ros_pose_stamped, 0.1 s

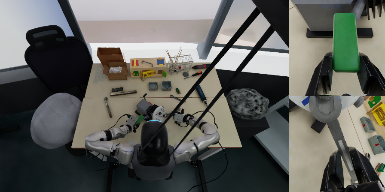R 315 -147 79, 57 68 -47, 64 -1 76, 14. L 237 103 78, 61 -48 -63, -62 -79 0, 30. Camera -153 33 1061, 53 2 -85, 3 -100 -1
right_pose: {position: {x: 0.3149, y: -0.1474, z: 0.0793}, orientation: {x: 0.491, y: 0.703, z: 0.513, w: 0.045}}
right_gripper: {position: 0.0139}
left_pose: {position: {x: 0.2373, y: 0.1033, z: 0.0776}, orientation: {x: 0.852, y: -0.294, z: 0.409, w: 0.143}}
left_gripper: {position: 0.0301}

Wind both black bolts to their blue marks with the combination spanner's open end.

right_pose: {position: {x: 0.3153, y: -0.1549, z: 0.0926}, orientation: {x: 0.429, y: 0.740, z: 0.512, w: 0.082}}
right_gripper: {position: 0.0000}
left_pose: {position: {x: 0.2374, y: 0.1033, z: 0.0776}, orientation: {x: 0.852, y: -0.294, z: 0.408, w: 0.144}}
left_gripper: {position: 0.0000}
